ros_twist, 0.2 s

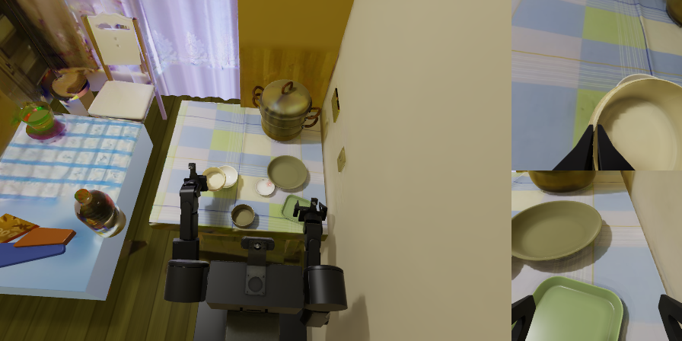R 442 -230 100, 92 0 -39, -1 -100 -1, 99. L 525 278 141, 82 -9 -57, 1 -99 17, 3. Camera -175 12 1317, 54 1 -84, 6 -100 3

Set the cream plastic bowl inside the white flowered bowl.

right_twist: {linear: {x: 0.000, y: 0.000, z: 0.000}, angular: {x: 0.00, y: 0.00, z: 0.00}}
right_gripper: {position: 0.099}
left_twist: {linear: {x: 0.123, y: -0.077, z: 0.011}, angular: {x: -0.02, y: 0.15, z: -0.06}}
left_gripper: {position: 0.000}
